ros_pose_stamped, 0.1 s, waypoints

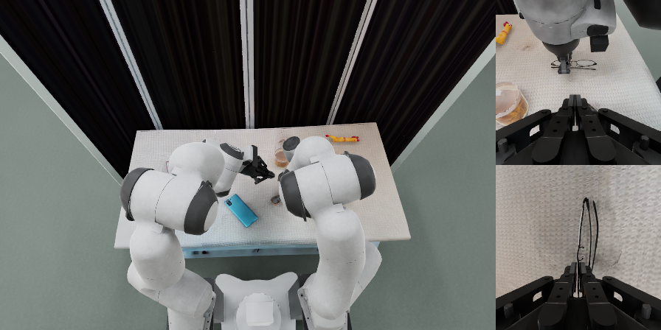R 458 -273 48, -3 -39 -92, 1 92 -39, 4. L 441 -75 158, -3 -78 -63, -100 4 0, 1. Camera -134 13 1240, 50 0 -87, -3 -100 -2
right_pose: {position: {x: 0.4581, y: -0.2733, z: 0.0478}, orientation: {x: -0.005, y: -0.980, z: 0.200, w: 0.012}}
right_gripper: {position: 0.0044}
left_pose: {position: {x: 0.4411, y: -0.0750, z: 0.1584}, orientation: {x: 0.625, y: -0.651, z: 0.298, w: 0.311}}
left_gripper: {position: 0.0013}

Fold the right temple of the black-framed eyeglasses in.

right_pose: {position: {x: 0.4561, y: -0.2715, z: 0.0498}, orientation: {x: -0.006, y: -0.981, z: 0.195, w: 0.011}}
right_gripper: {position: 0.0126}
left_pose: {position: {x: 0.4412, y: -0.0750, z: 0.1585}, orientation: {x: 0.625, y: -0.652, z: 0.297, w: 0.310}}
left_gripper: {position: 0.0000}
